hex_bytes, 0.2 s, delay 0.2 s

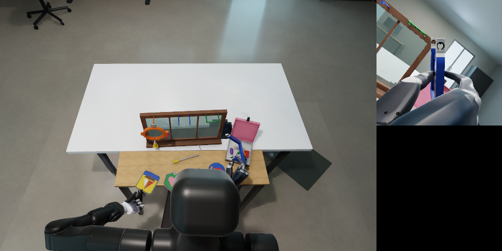R 244 982 470, -7 -32 95, 78 -60 -15, 13, tips 1 94 166, 1 131 180, -12 97 120, -32 101 120, -51 103 118. L -235 1205 376, 64 1 77, 0 100 -1, 25, tips -13 110 155, -14 160 161, 5 116 106, 20 117 104, 41 119 104. Camera 1200, 1 83 56, 100 -1 0

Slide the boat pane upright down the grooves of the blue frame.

800800800800800800FFF80080080080080080080080080080080080080080080080880983A800800800A61800800800800800800800800800800800800800800800
